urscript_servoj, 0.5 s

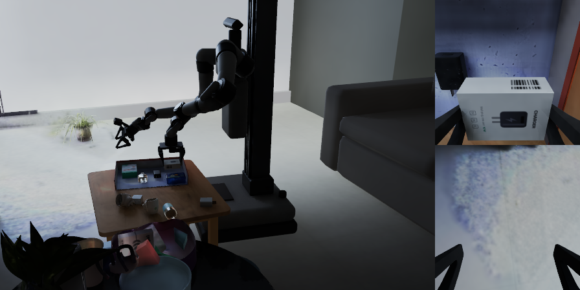R joints 5 13 0 -97 -1 39 1, 600 -281 37, 76 -14 -64, 0 -98 22, 89. L joints -39 57 -76 -123 -16 55 -50, 362 157 70, 0 0 -100, -100 4 0, 72. Torso joints 301. Base. Camera 575 1972 820, -21 -91 -34, -97 23 0
servoj([0.0839, 0.2353, 0.0059, -1.6922, -0.0116, 0.6853, 0.0094]) # right
rq_move(3) # right
servoj([-0.6876, 0.9896, -1.3230, -2.1419, -0.2739, 0.9569, -0.8691]) # left
rq_move(52) # left
set_torso([0.301])
set_base([0.000, 0.000, 0.0000])

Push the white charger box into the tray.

servoj([-0.6100, 0.9179, -1.3133, -2.0187, -0.3117, 0.9208, -0.8318]) # left
rq_move(94) # left
set_base([0.000, 0.000, -0.0002])
